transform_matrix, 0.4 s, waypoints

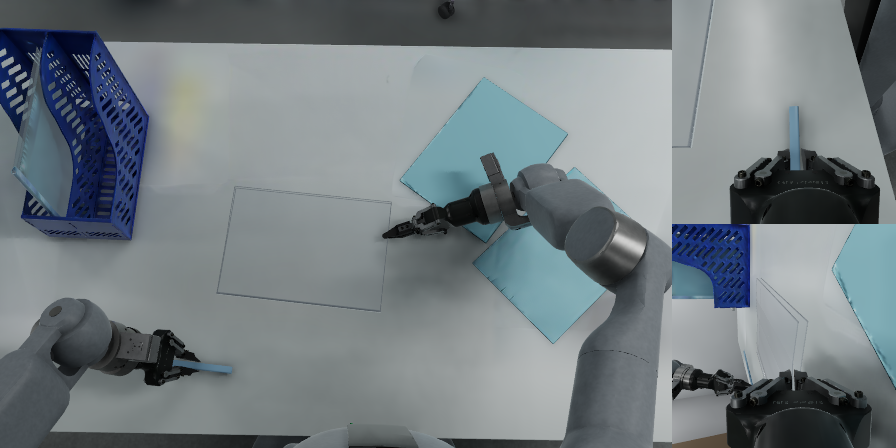R 455 -40 23, -23 92 -32, 6 -31 -95, 4. L 197 303 28, -4 -42 -91, -100 9 0, 15. Camera 94 48 1249, 30 1 -96, 3 -100 0
right matrix: 0.972 0.059 -0.229 0.455 0.235 -0.314 0.920 -0.040 -0.018 -0.948 -0.319 0.023; gripper: 0.004
left matrix: -0.077 -0.996 -0.038 0.197 -0.902 0.086 -0.423 0.303 0.425 0.002 -0.905 0.028; gripper: 0.015

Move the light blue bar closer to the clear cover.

right matrix: 0.957 0.196 -0.213 0.459 0.254 -0.212 0.944 -0.032 0.140 -0.957 -0.253 0.089; gripper: 0.000
left matrix: -0.085 -0.996 -0.043 0.203 -0.880 0.095 -0.466 0.313 0.468 -0.002 -0.884 0.057; gripper: 0.000
